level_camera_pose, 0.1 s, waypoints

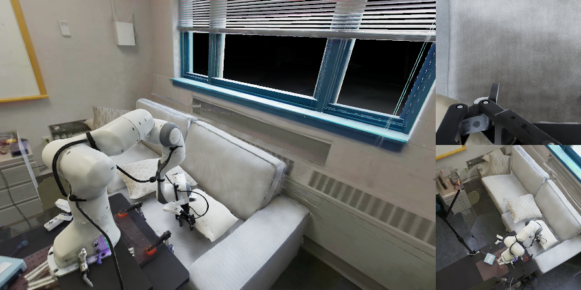R -135 1015 914, 19 93 -32, -75 35 56, 87. Camera 1058, 2 44 90, 100 -5 0
R466754478519593468425535556087

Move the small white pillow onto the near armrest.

R469739481518593469418532547087
